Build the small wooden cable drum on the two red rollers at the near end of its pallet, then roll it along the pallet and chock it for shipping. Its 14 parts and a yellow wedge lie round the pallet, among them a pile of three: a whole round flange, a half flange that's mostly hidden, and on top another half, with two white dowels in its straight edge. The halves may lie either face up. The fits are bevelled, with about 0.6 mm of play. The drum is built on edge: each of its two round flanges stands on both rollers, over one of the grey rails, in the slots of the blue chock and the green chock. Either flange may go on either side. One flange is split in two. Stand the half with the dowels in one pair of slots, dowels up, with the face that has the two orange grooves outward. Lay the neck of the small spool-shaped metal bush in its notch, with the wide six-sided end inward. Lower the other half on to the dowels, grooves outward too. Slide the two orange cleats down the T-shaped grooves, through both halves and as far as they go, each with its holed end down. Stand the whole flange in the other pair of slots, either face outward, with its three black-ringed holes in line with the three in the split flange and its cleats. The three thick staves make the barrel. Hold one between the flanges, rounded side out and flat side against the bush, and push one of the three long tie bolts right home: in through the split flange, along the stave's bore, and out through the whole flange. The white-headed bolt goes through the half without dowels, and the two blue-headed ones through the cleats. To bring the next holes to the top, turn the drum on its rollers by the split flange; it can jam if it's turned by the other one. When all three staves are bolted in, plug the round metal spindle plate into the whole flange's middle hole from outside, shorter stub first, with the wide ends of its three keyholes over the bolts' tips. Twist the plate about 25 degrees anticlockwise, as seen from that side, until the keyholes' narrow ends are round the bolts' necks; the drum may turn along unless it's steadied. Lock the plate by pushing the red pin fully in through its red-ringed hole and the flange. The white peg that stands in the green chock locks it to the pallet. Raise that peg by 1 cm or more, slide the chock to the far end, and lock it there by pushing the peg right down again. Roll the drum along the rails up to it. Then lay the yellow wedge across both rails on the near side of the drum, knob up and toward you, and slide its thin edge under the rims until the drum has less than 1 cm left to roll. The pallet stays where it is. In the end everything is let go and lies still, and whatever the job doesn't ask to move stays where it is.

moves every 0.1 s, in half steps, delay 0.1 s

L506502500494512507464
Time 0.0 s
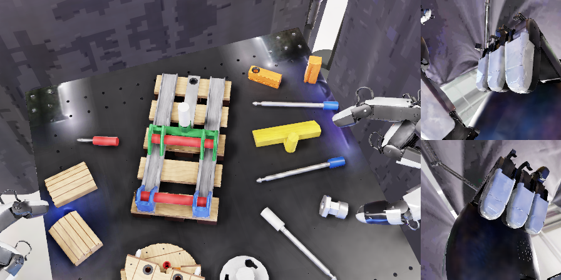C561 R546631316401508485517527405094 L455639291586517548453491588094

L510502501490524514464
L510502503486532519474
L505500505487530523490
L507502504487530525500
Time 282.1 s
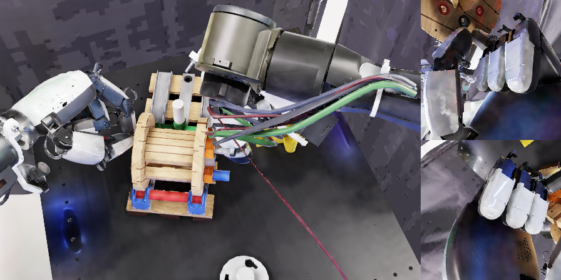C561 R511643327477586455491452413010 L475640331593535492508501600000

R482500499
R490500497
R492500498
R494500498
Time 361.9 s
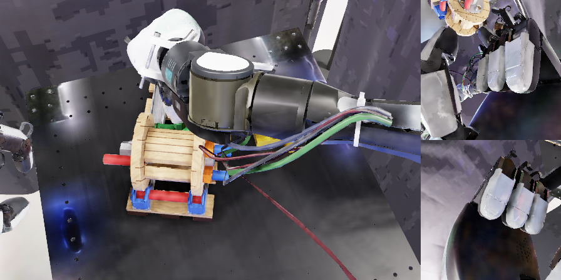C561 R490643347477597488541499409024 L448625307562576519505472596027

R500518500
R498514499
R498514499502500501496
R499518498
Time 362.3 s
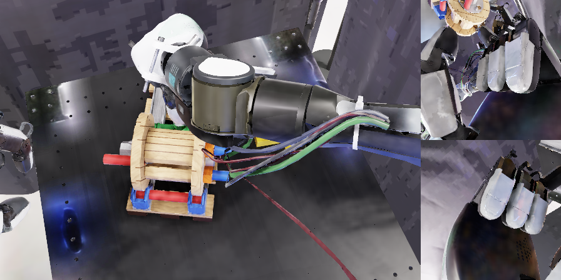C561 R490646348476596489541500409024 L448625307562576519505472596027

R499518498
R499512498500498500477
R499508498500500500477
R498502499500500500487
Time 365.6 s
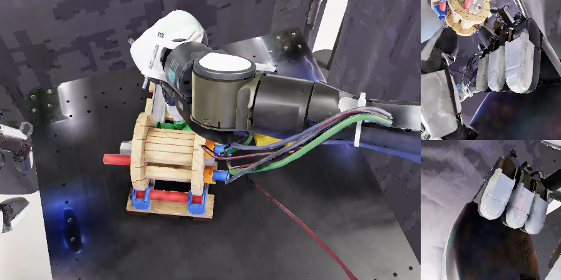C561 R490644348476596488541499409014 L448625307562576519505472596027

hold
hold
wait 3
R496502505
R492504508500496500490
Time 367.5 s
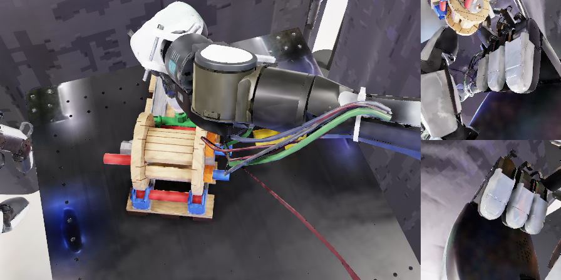C561 R491643350477597490542500409014 L448625307562576519505472596027

R497504495
R499502496
R499502496
hold
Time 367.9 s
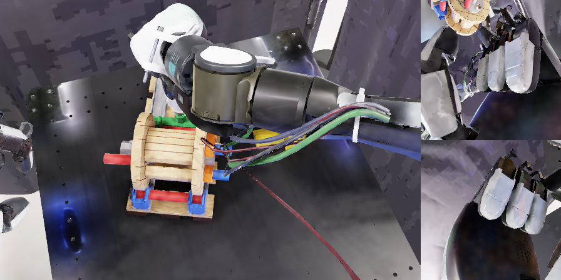C561 R490644350477597489542500409014 L448625307562576519505472596027

hold
R499494502
R501494504
R501496504
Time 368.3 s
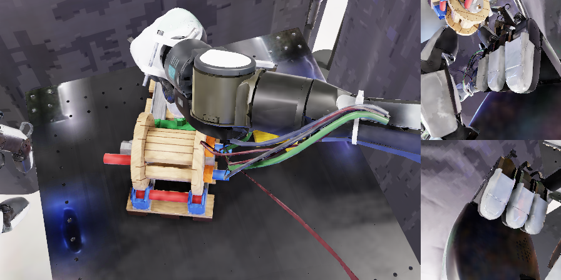C561 R490645349477597488542499409014 L448625307562576519505472596027

R501496502
R501496502
R502498521
R504500538
R506500552
R506500554
R506498554
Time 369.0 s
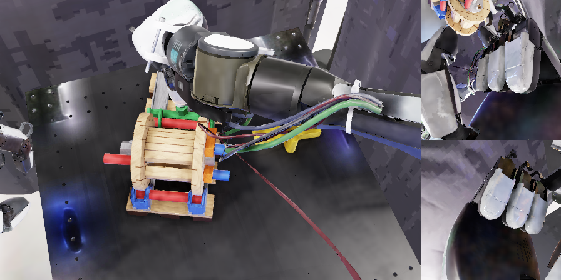C561 R491645356477597488543498410014 L448625307562576519505472596027

R506498554
R506500552
R504500545
R505500535
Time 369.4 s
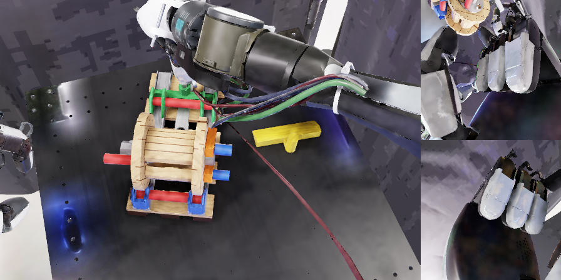C561 R492645365477597488543499410014 L448625307562576519505472596027

R503500528
R504500524502504501490
R504500522
R505500520
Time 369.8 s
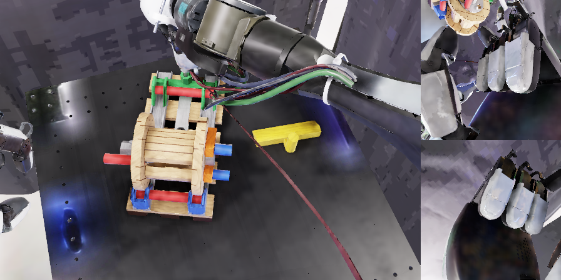C561 R492645369477597488541499409014 L448625307562576519505472596027

R503500513
R503504511
R506506514
R505508514
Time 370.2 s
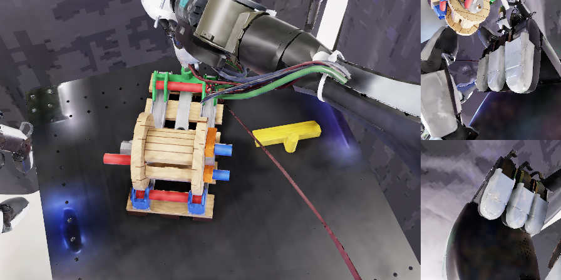C561 R492645371477597489541499409014 L448625307562576519505472596027

R504506507
R503504503
R503502503
R505502504
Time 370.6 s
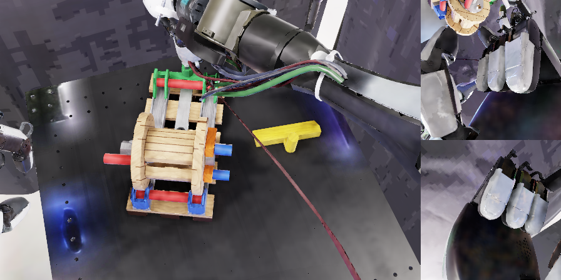C561 R493646372476597489541499409014 L448625307562576519505472596027

R505502504
R505502504
R503500503
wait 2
R502504501500500500516
R500508500500500500516
R500510500500500500512
R504512499499500498508
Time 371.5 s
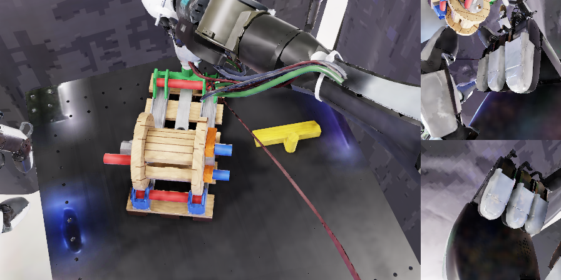C561 R492646372475596489542501409018 L448625307562576519505472596027

R506514500499500498506
R506512500499502498505
R505508497499502498479
R503506497499502498478
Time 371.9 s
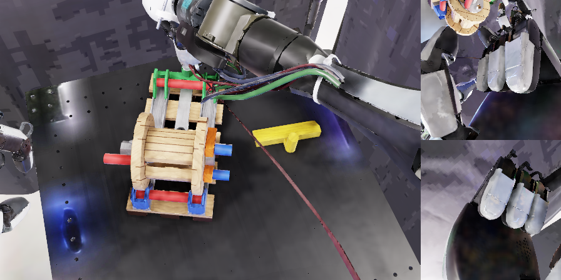C561 R492648372476596489542500409015 L448625307562576519505472596027

R502502499501502498487
R504502499501500498489
R504502499501500498489
R504502499498500499489
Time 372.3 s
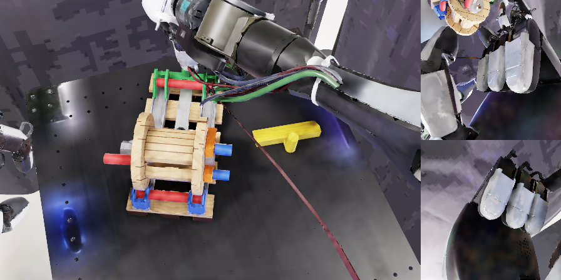C561 R492648372476597489542500409014 L448625307562576519505472596027

R502508499
R502514499
R504516499
R504514499
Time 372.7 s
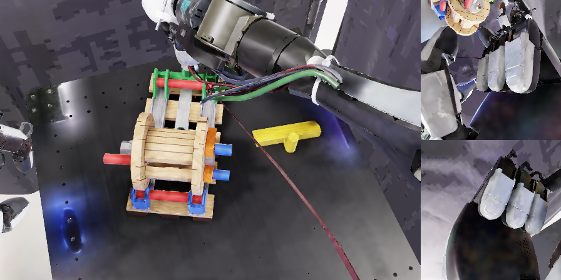C561 R492648372476596489541500409014 L448625307562576519505472596027

R504514499
R504514499
R504514499
R504514499
R504514499
R504514499
R504514499
R504514499
R504514499
R504514499
R504514499
R504514499
R500502500
R496488501
R496490501500500500520
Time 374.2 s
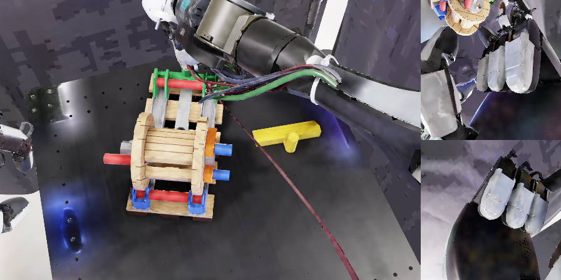C561 R492648372476596488541499409014 L448625307562576519505472596027

R496494499499500502520
R498496499502500501516
R500496500500500500509
R502498501501500498507
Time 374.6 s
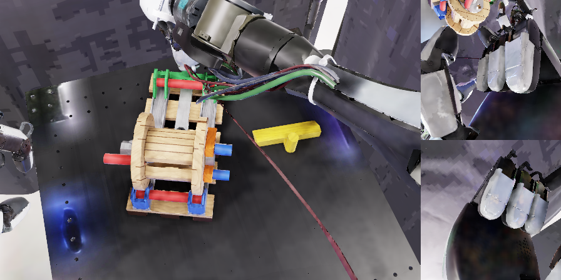C561 R491648372476596489542500409023 L448625307562576519505472596027

R503498503500502500506
R503498503500500500505
hold
R507486498
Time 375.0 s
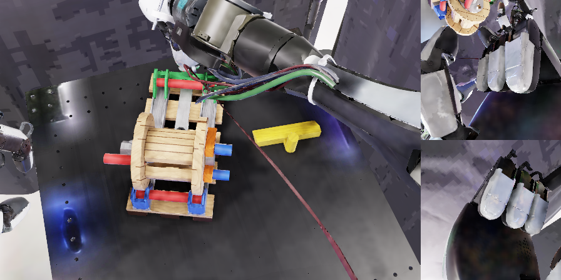C561 R491647372476596488542499409024 L448625307562576519505472596027

R513472497501502498500
R512462487
R504458476
R501460467
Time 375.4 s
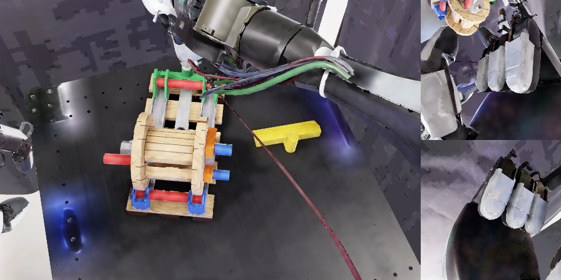C561 R492641369476596489540499409024 L448625307562576519505472596027

R501460467
R503476480
R507490496
R506500502
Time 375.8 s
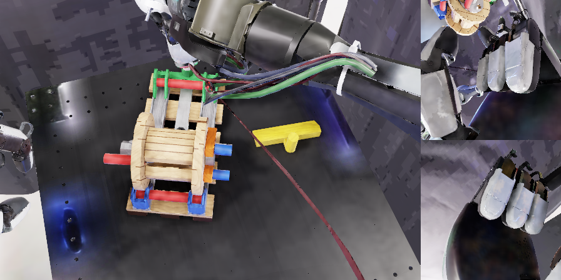C561 R491635365476596489541500409024 L448625307562576519505472596027

R506502502
hold
hold
hold
R515502490503488503500 L527512507492498506471
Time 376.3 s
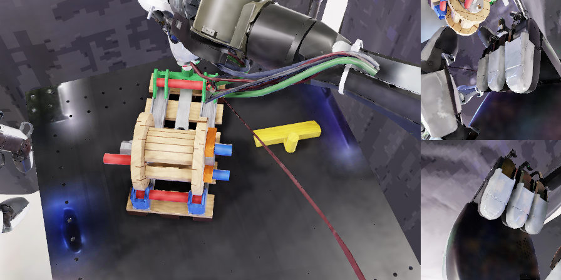C561 R492635365476596489541500409024 L448625307562576519505472596027

R528502481507478504500 L554524515486496513471
R536502481507478504500 L566522516486498513482
R548498482509478507500 L575524514485500517500
R554496478510474509500 L574526516485500525500
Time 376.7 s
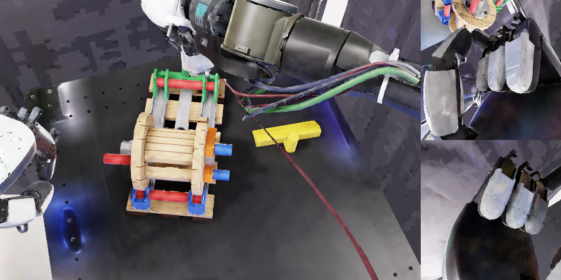C561 R496636361475596490555505416024 L456630310553584514504481598000

R547496480509478507500 L563522513486502519500
R556496476511478507500 L567520514488504522500
R563492468512474508500 L564524516486504529500
R554494471509480507500 L550516514489504524500
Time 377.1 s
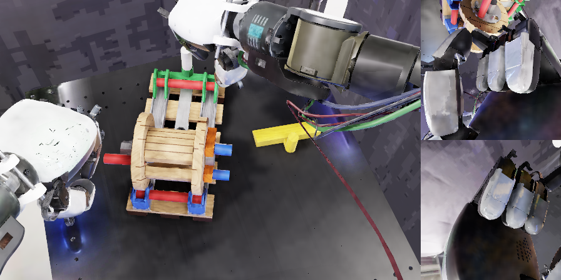C561 R504635354471595491568514428024 L466634312537593505506493600000

R559496475509482507500 L558512510491504518500
R564494470512478508500 L553514511492504523500
R562494463511478505500 L545516510493504525500
R569494467512480501500 L538508506496504513500
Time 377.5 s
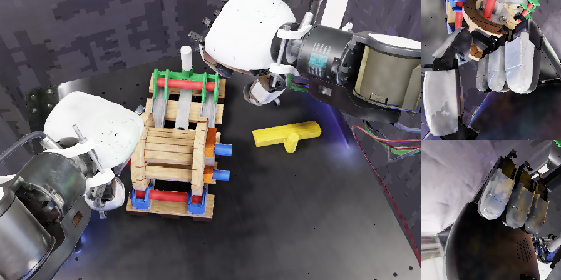C561 R514634348468594492577521440024 L474637314523597499508499600000

R568492463512480503500 L520502503
R572492458511478505500 L504500501
R572492456507480504500
R571492453503482503500
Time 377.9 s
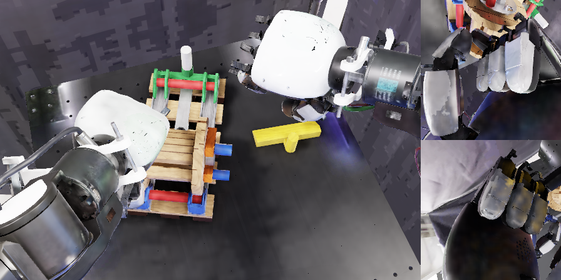C561 R526633340467594493584527453024 L477637314521598498510500599000

R573492460511480499500
R548494476508488500500
R547494473504488499500
R552494462505484497500
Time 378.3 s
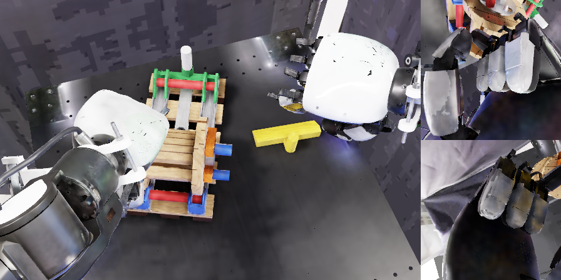C561 R536632334468595495589528464024 L477637314521598498510500599000

R559494458505480495500
R548494476503488497500
R539494480503490497500
R535496479504490495500
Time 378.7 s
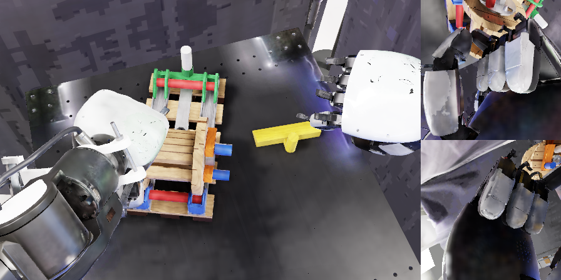C561 R545632328471595494593527474024 L477637314521598498510500600000

R531496477504488495500
R527496485503492497500
R522496487501494498500
R516498488501494498500
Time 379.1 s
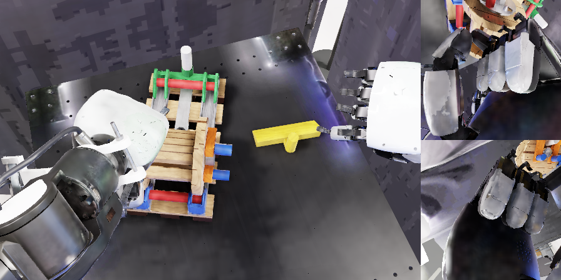C561 R550631324473596494595525480024 L477637314521598498510500600000

R513498489
R513498489501496498500
R513498489499496498500
R513498491501494498500
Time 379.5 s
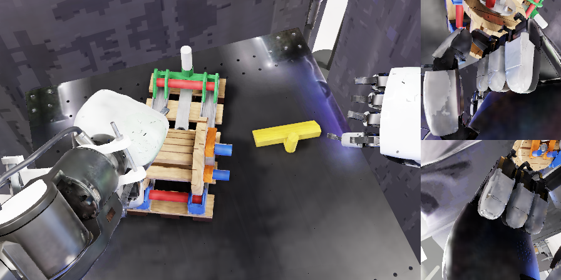C561 R552631322475597493596524483024 L477637314521598498510500600000

R507498496
R503500497
hold
hold
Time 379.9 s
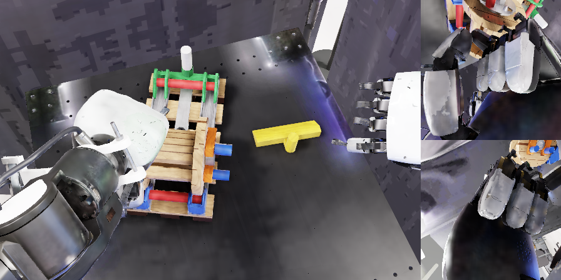C561 R553631321476597493596523485024 L477637314521598498510500600000

hold
L500508506
L499516512498498499500
L500518516
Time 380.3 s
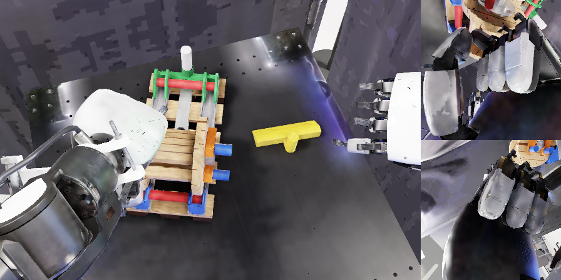C561 R553631321476597493596523485024 L476638315521598498508500600000

L503514518
L505506518
L505502520
L506500522
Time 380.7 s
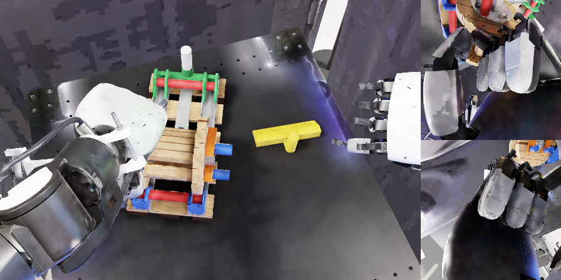C561 R553631321476597493596523485024 L477639319521598499509499600000

L507500527
L507498533
L508498538
L508500538
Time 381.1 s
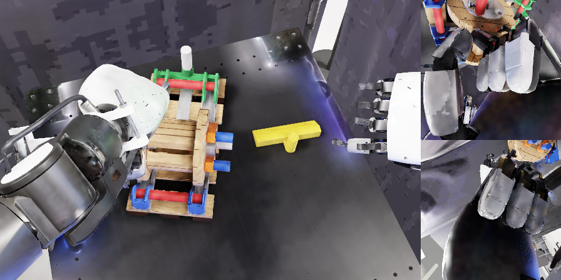C561 R553631321476597493596523485024 L477638326521598499509499600000

L510500540
L510500540
L510500540
L510502538
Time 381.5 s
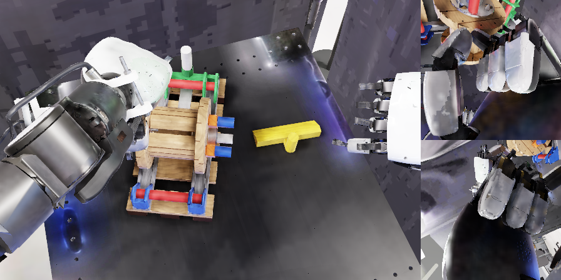C561 R553631321476597493596523485024 L478636334521598499509499600000

L512504541
L512504541
L514504541
L514506541
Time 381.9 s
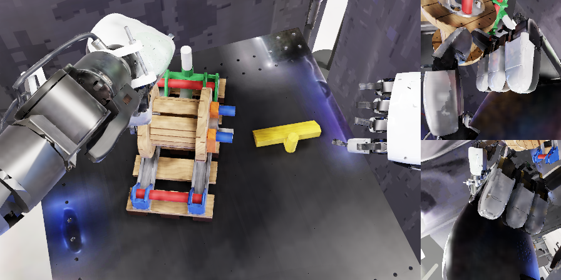C561 R553631321476597493596523485024 L478635342521598499509499600000

L513508543
L513508543
L514510541
L514510539
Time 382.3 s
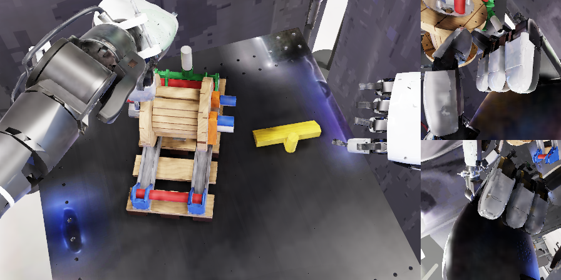C561 R553631321476597493596523485024 L479635351521598500509498600000

L515512537
L514512531
L513512527
L513512522
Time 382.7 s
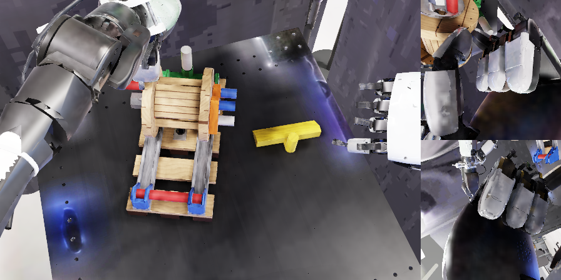C561 R553631321476597493596523485024 L480636358521598500509499600000

L512512518
L512512516
L511512513
L509512507
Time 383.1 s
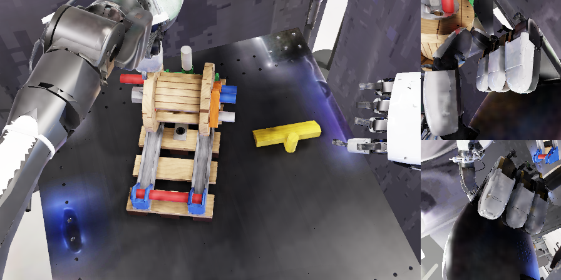C561 R553631321476597493596523485024 L480636362521598499509499600000

L508510500
L505508497
L505508495
L505498495
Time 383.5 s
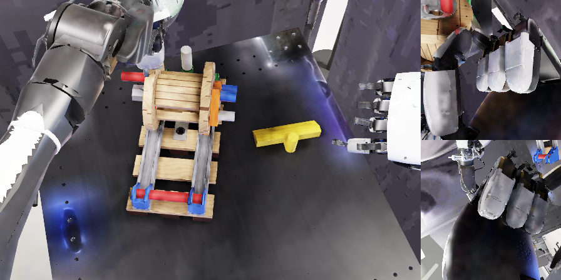C561 R553631321476597493596523485024 L481637363521598499508499600000

L505488495498502499500
L503480497
L502472499
L501478502
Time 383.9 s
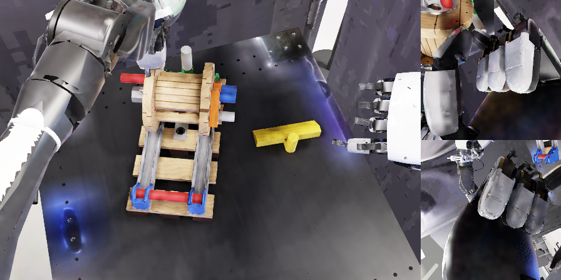C561 R553631321476597493596523485024 L482634362521598497509501600000

L498490501
hold
hold
hold
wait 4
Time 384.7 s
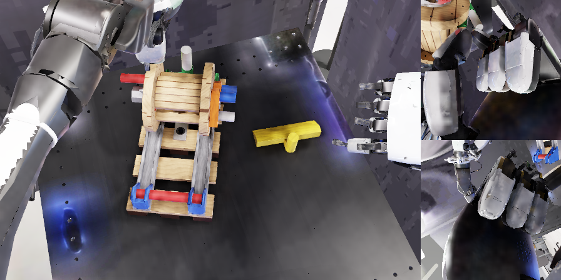C561 R553631321476597493596523485024 L482633362522598498509500600000

hold
R486518515507496496510 L486496475508502492500
R473536530517490490510 L471492448517504482500
R468540524515490492509 L457494447516502486500
R466538518512490493507 L436492445514498487500
R467538522512490493505 L437490441514496485500
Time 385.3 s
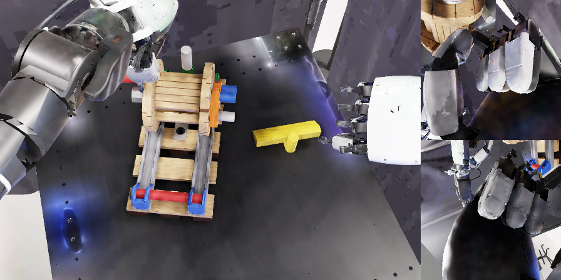C561 R549636327481598504598519493029 L478632353532595506511490599000

R468540526513490491505 L445488435516496480500
R466540526513490491505 L440492433517498484500
R464540525515490490500 L440492432514496485500
R464540525515490490500 L442490432511494482500
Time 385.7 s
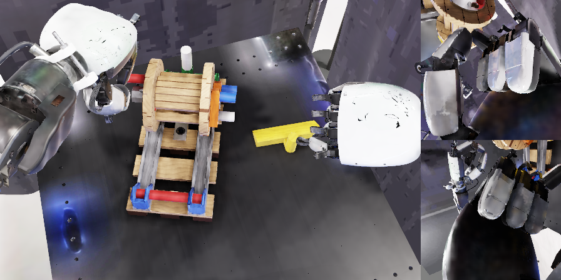C561 R544643333487598514599513501030 L470630341544588515508479597000

R464542523515488492500 L444488433509496484500
R464542525517488492500 L444488433508498486500
R464542523515490492500 L441490434508500492500
R464542523515490492500 L438492433509500496500
